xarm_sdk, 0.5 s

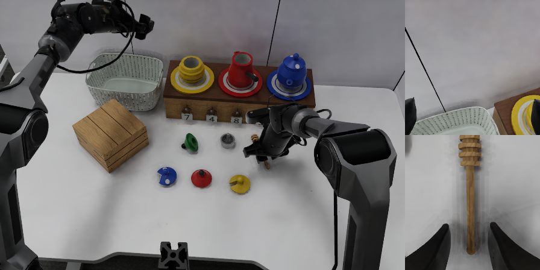R 399 -172 29, 20 9 -98, 37 -93 0, 33. L 587 185 297, 79 -26 -56, -34 -94 -4, 99. Camera -205 -59 891, 61 5 -79, 9 -100 0
right.set_servo_cartesian([399.4, -172.0, 29.1, -179.7, -12.7, 21.8])
right.set_gripper_position(277)
left.set_servo_cartesian([587.2, 185.0, 297.4, -175.8, -56.2, -23.3])
left.set_gripper_position(843)

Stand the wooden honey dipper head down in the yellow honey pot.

right.set_servo_cartesian([399.6, -173.1, 14.4, -179.7, -12.3, 21.6])
right.set_gripper_position(273)
left.set_gripper_position(848)
